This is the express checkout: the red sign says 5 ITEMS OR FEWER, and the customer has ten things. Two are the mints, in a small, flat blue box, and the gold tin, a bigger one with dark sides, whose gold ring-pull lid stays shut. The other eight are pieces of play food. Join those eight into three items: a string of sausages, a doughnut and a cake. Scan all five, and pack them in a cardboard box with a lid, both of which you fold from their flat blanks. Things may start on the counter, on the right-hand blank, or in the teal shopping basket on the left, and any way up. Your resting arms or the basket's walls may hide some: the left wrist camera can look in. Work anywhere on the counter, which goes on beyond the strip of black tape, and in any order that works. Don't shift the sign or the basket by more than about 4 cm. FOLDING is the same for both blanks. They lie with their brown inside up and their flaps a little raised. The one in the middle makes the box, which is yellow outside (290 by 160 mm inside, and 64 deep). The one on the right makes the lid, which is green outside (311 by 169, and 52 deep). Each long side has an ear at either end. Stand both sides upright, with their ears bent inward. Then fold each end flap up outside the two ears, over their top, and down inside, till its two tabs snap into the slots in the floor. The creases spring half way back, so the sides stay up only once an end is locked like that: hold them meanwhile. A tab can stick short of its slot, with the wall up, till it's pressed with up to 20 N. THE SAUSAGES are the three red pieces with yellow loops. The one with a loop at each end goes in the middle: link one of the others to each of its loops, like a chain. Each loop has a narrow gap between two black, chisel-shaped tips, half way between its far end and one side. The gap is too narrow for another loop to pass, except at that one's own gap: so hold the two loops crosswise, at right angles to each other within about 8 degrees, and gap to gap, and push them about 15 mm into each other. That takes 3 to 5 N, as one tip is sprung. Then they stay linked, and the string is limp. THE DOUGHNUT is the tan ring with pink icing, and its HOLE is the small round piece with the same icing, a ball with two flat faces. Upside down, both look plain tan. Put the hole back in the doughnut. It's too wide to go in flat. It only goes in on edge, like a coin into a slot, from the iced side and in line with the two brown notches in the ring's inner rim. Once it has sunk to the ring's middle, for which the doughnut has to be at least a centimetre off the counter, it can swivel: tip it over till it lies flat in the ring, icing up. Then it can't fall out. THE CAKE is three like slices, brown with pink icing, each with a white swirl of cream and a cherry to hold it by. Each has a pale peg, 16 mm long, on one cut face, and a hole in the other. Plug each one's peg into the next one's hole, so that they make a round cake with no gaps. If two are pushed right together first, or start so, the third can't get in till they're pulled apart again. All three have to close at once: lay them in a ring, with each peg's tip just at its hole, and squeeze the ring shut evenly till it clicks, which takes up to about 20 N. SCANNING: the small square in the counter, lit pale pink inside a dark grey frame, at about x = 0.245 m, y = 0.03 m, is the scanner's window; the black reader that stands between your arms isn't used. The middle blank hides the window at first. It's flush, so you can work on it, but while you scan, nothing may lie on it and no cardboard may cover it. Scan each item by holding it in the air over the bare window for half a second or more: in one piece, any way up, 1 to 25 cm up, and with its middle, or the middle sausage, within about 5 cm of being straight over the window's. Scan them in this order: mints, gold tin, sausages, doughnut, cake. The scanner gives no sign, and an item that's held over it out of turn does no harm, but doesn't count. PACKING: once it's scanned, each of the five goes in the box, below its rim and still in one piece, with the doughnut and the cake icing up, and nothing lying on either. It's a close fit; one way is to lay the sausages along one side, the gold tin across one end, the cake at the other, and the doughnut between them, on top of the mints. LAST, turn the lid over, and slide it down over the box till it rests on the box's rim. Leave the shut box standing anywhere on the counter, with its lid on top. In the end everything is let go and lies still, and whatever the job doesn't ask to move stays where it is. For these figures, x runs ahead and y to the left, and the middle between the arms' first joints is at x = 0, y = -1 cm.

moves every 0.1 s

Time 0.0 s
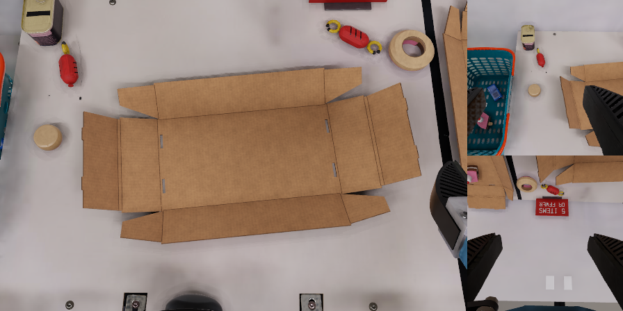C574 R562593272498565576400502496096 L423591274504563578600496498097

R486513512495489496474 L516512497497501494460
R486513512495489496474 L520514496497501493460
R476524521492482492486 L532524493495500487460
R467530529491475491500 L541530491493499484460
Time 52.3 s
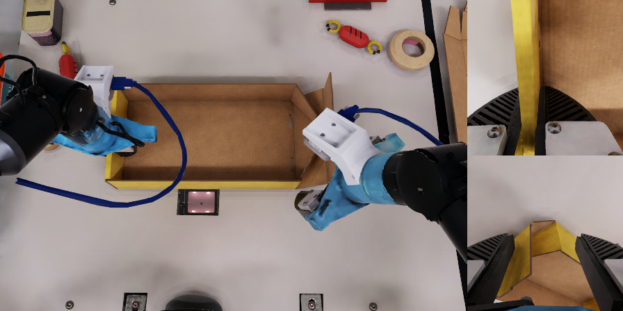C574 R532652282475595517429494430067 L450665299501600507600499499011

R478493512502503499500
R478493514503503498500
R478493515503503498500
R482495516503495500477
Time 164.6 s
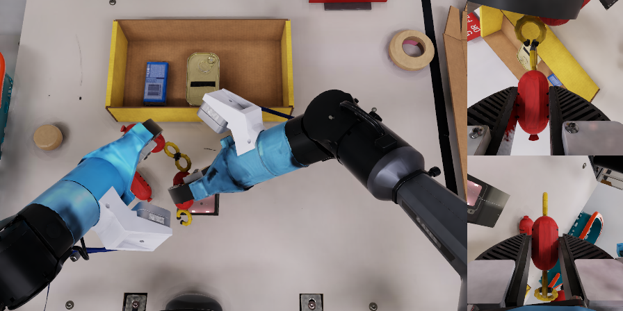C574 R479644276424563482452428451027 L468631293528569566436565460028

R501500496
R501500497
R500500498
hold
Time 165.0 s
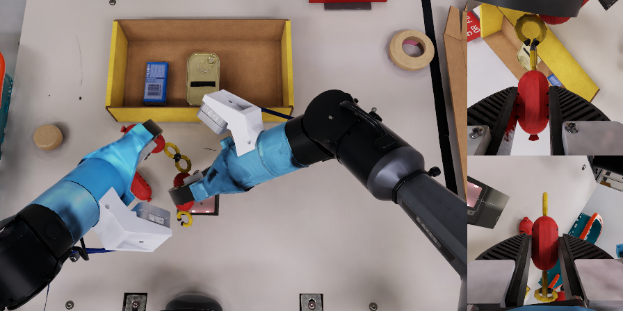C574 R479644275424563482452428451027 L467631293528569566436565460028

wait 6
R500500499
hold
L500500500
R500500500
L501500499
R500500501
L501500499500501499490
hold
R499500501 L502500499
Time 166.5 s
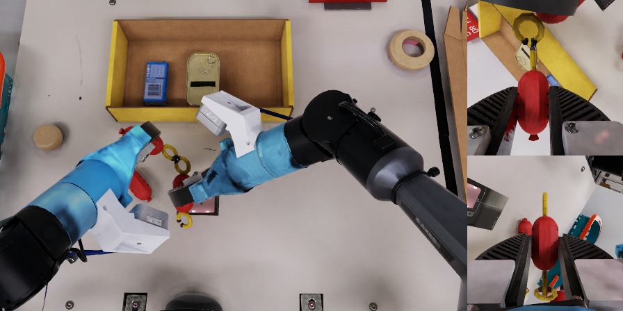C574 R479644275425563481452427450027 L467631292528570566436565459028

L503499500
L503499500
R499500504 L505499500
R499499506501501500490 L506499499
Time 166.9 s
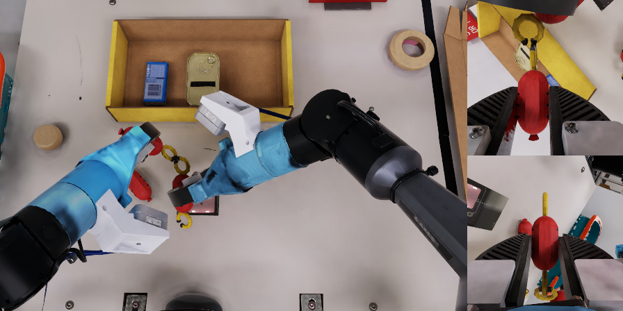C574 R479644275425563480452427450027 L467632292528570566436565459028

R499499508502502500490 L507498499501501498490
R499499510503503500490 L508499498
R498499513504504500490 L509499498500503498490
R498498516504505500490 L510499497500503498490
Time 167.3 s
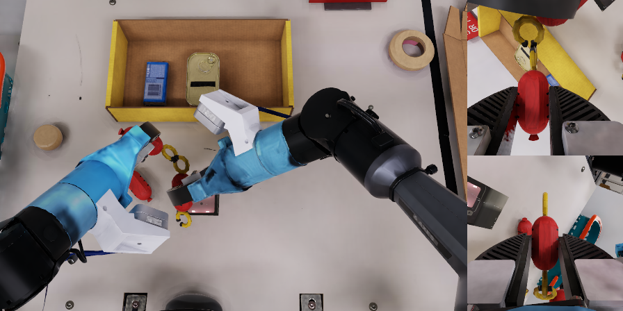C574 R479644275425563480452428450027 L467632292528570566436565459028

R498498516504505501490 L511499497501504498490
R499498516504505501490 L511498497501503497490
R499499515504505500490 L512498497500503497490
R499499515504505500490 L513498497500503497490
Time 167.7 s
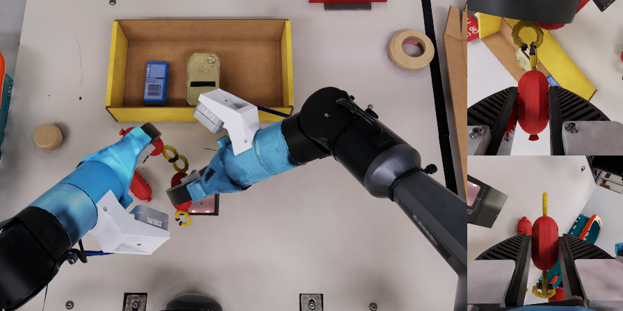C574 R479644275425563481453428450027 L467632292529570566436565459028

R499499515504505501490 L513498497501503497490
R499499515504505501490 L513498497500503496490
R499499513503504500490 L511498497500503497490
R499500511503503500490 L508498498501502498490
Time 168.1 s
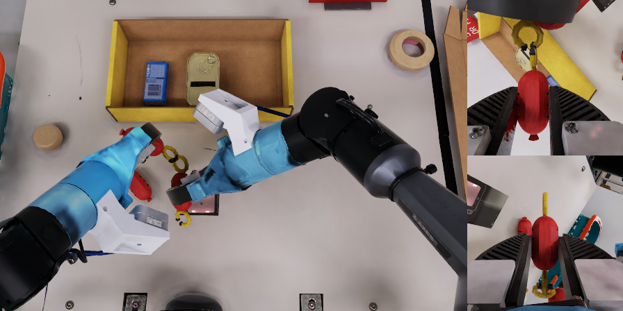C574 R479644275425563481452428449027 L467632292529570566436565459028

R499500506501502501490 L506498498501502499490
R499500501499500500490 L504498499
L505498499
R499500503 L505498499
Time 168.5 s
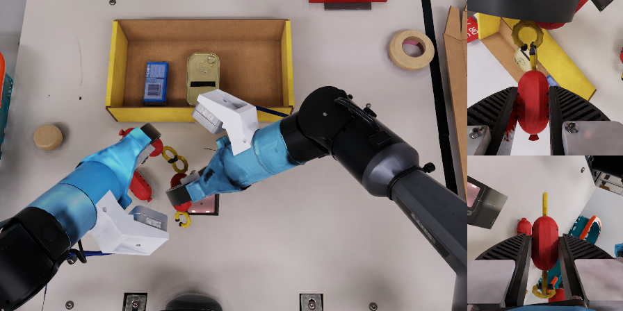C574 R478644275425563480453428450027 L467632292529570566435564460028

R499500504 L505498499
R499500504 L505498499
R499500504 L505498499
R500500504 L506498499
R500500504 L506497500
R500500504 L506498500
R500500504 L506497500
R500500504 L505497500
R500500504 L505498500
R500500504 L506497500
R500500504 L506497500
R501500502 L504497501500500499490
R503501501499501500490 L503497502500499499490
R502500500 L503497502
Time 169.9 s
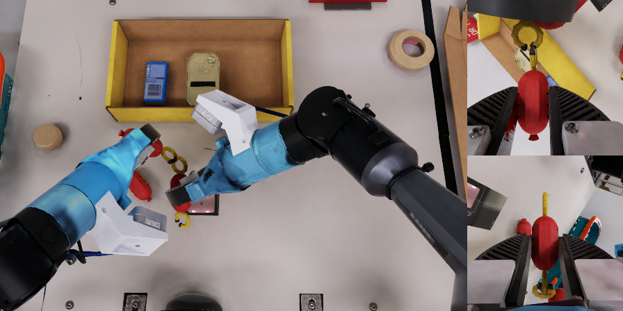C574 R478644275425563479453428450027 L467632292529570565435564460028

R502500501 L504497502
R502500505500502501490 L505497501
R501500507501503501490 L507497500501501498490
R501500511502504501490 L508497500
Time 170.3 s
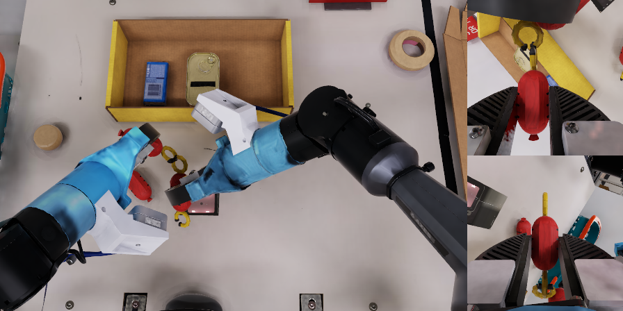C574 R478644275425563480453427450027 L467632292529570566436565459028

R501499513503504500490 L510498499
R500499514503505500490 L512498498500503498490
R500499516504506501490 L514498497500503497490
R500500515503505500490 L515499496500504497490
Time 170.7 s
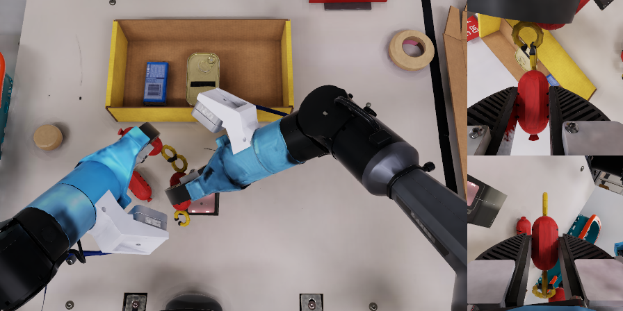C574 R478644275425563480453428450027 L467632292528569566436565459028

R500500515503505500490 L517499495500504496490
R500500515503505500490 L518499495500504496490
R500500515503505500490 L518499495500504496490
R500500515503505500490 L518499495500504496490
R500500515503505500490 L518499495500504496490
R500499516503505500490 L515499495500504497490
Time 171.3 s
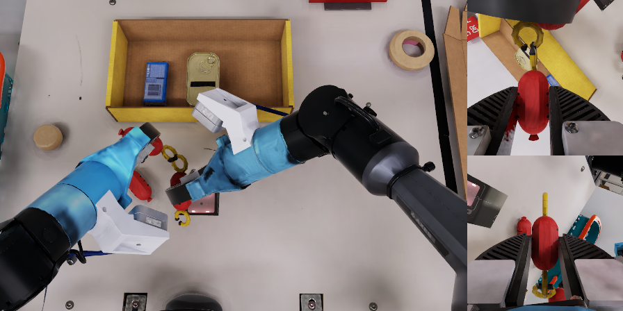C574 R478644275425563480453428449027 L467632292528569566436565459028

R499499516503505501490 L511498496500503498490
R499500508501503501490 L508498497500502499490
R500501499498500500490 L505499498500502500490
L505499498
L505499498
L506499498
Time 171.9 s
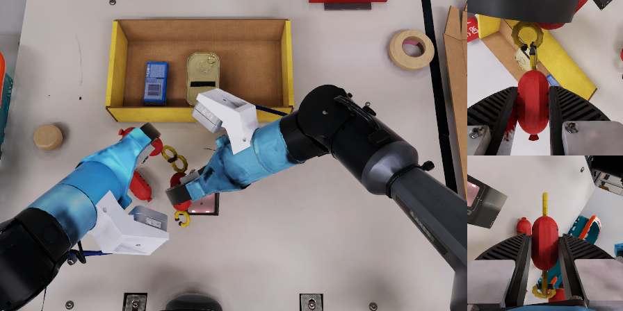C574 R478644275425563479453427450027 L467632292528569566435565460028

L506499498
L505499498
L506498498
L506498498
L505498498
L506498498
L506499498
L506498498
L506498498
L506498498
R503501499 L503498501500499499490
R505502496498501500490 L500497505499498499490
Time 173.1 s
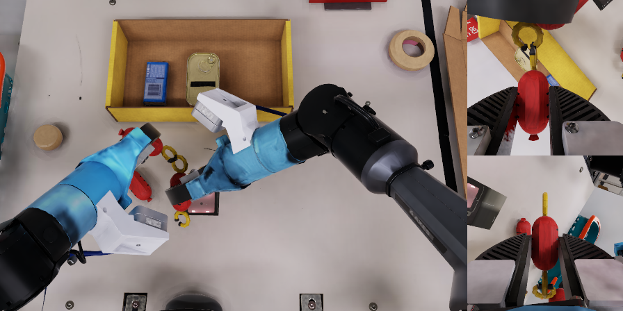C574 R478644275425563479453427450027 L467632292528570566435565460028

R507502494 L498497506500497499490
R508503491 L495496508500497499490
R509503489499500499490 L493496509500496499490
R510504487499499498490 L491496510501496500490
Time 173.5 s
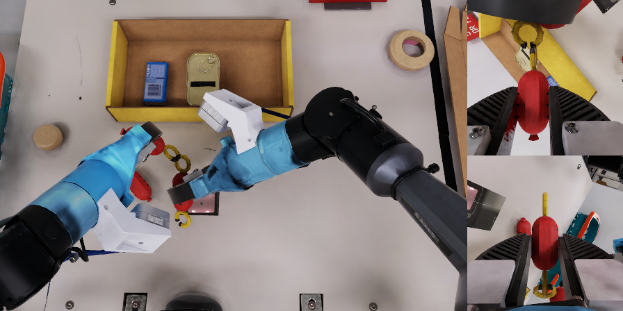C574 R479644275423561480452425454027 L467632292529570566437565458028

R510504487 L490496510501496501490
R508504486499498498490 L491496510501496501490
R506502484499496498490 L492497509501497501490
R503499481499494499490 L492498507501497501490
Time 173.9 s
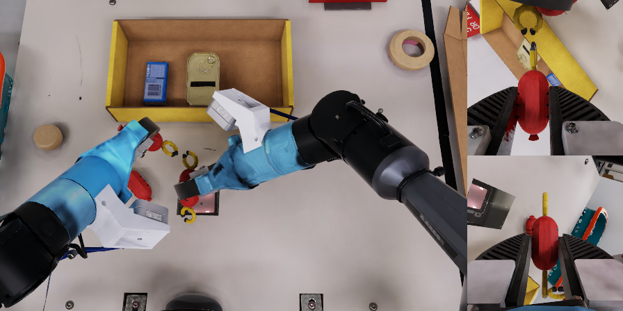C574 R481646277424562484449426456027 L467631293528569566438566458028

R502498481499494499490 L493499507
R502498481500494499490 L493499506
R502498481500493500490 L493499506
R502499481500493500490 L493499506
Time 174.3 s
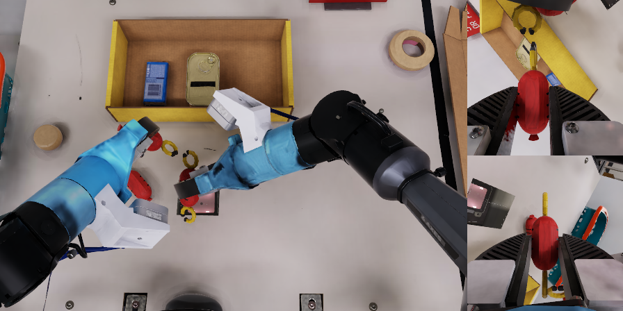C574 R481645277424562484448426457027 L467631293528569566439566457028

R501499481500493500490 L494499505
R500498483500493500490 L495500504500499502490
R499498484500493500490 L495500504
R499498484501493500490 L495500504
R499498484500493500490 L495500504
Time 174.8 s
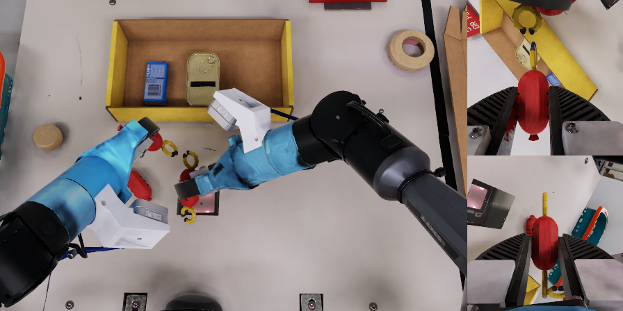C574 R481645277424563484448426457027 L467631293529569566438566457028

R499498484500493500490 L495499504
R499498484500493500490 L495499504
R499498484500493500490 L495500504
R499498484500493500490 L495500504
R499498485500493500490 L494500504
R500498487500494500490 L494500504
R500498491500496500490 L494500504
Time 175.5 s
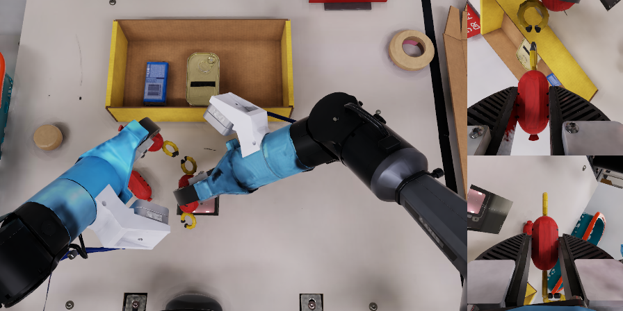C574 R481646275424563481450426455027 L467631293529569566438566458028

R500498494 L494500505
R500497495 L494500505
R500497495 L494500504
R500498495 L494501504
R500497495 L494501504
R500497495 L494501504
R500497495 L494501504
R500497495 L494501504
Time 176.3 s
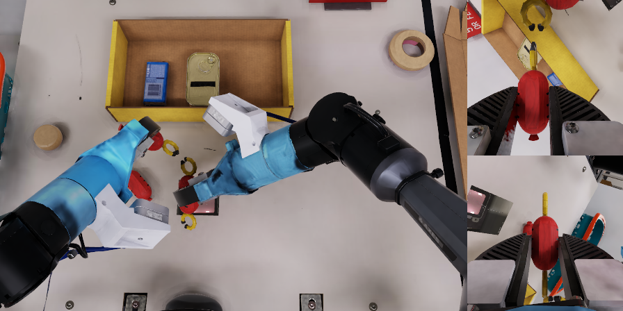C574 R481646274425563481450426455027 L467631293529569566438566458028

R501497495 L494501504
R500497496 L495501503
R500498497 L496501502
R500499498 L497501501
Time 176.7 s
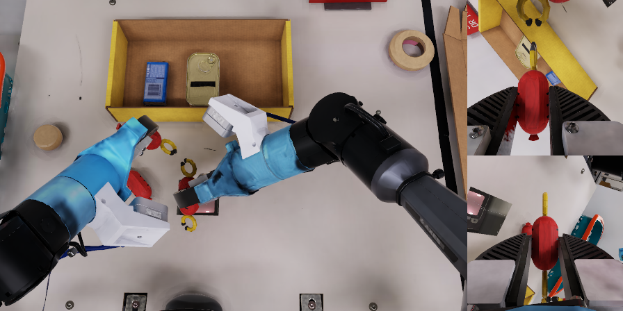C574 R481645274425563480450426454027 L466631294527570566438566457028

L498501501
L498501501
hold
L498501501
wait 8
R499500500502500500490 L501501499501501501490
R497499500504500501490 L502501498
R498499501503500500490 L503501497
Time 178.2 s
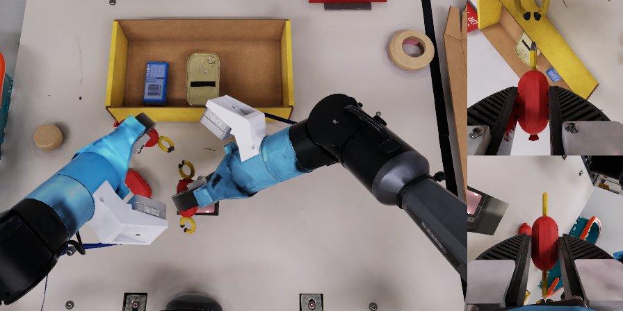C574 R480644273425563480452427451027 L465630295526569568437565458028

R498501503 L503502496
R499502504 L503503496
R500503505 L502504496
R500503505 L501504496
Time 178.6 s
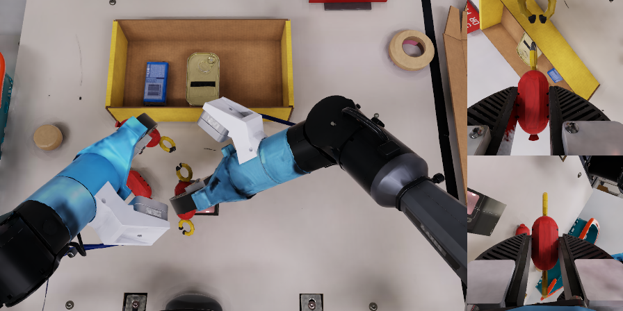C574 R480644272425563479453427450027 L466630295527568568438566458028

R500502505 L501503497
R500502505 L501503497
R500502505 L501503497
R500502506 L502503497
R499502506 L502503496
R499502506 L502503496
R499502506 L502503496
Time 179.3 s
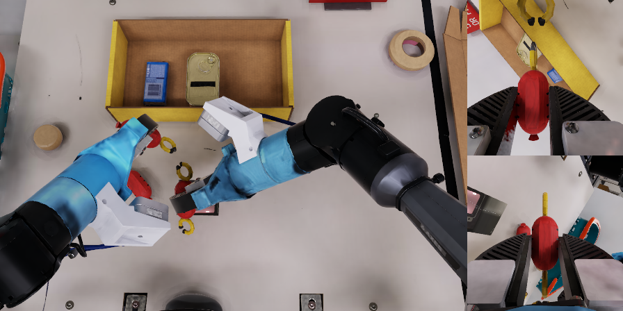C574 R480644272425563480453427451027 L466630294527568568437566458028

R499502506 L502503496500501500490
R499502506 L502503496
R499502506501502500490 L502503496
R498502506 L503501496
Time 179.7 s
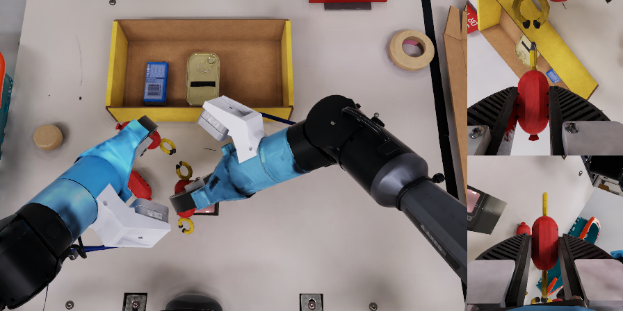C574 R480644273425563480452427450027 L466631294526569568437565458028

R498502505 L503501496
R499502505 L503501497
R499502505 L503501497
R499502505 L503501497
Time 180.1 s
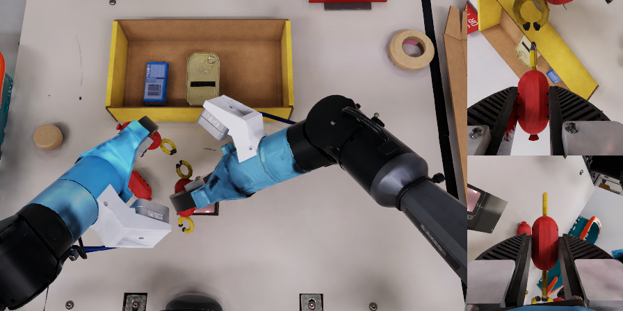C574 R480644273425563481452428450027 L466631294526569568437565458028

R499502505 L502501497
R499502505 L502501497
R499502504 L502501497
R499501503 L502501497
L502501497
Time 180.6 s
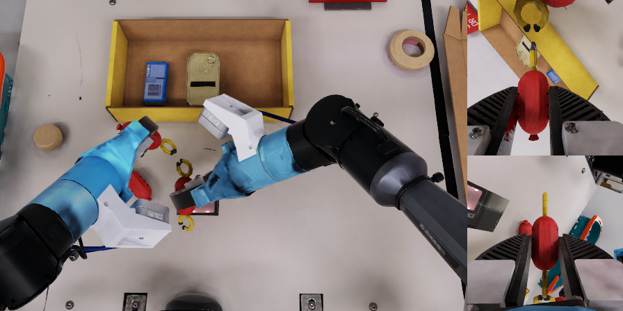C574 R480644274425563482452428450027 L466631294526569568437566458028

L502501497
L502500497
L502499498
L501499499
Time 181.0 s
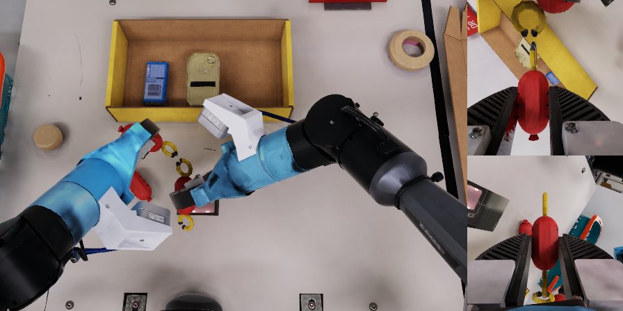C574 R480644274425563482452428450027 L467632293526569567437565458028

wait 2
L501498500
L501498500
L501498500
hold
L501498500
L501498500
L501498499500501499490
R500500501499499500490 L501498499
R499500502 L501498499
L501499499
hold
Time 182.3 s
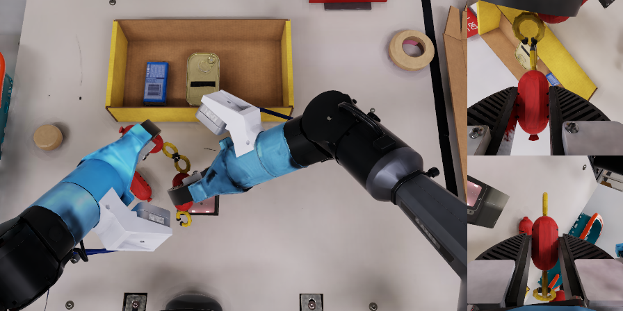C574 R479644275424563482452428450027 L467632293527569567436565459028

R501500498 L501498500500501500490
R501500498 L501499499
R501499498
R501499498
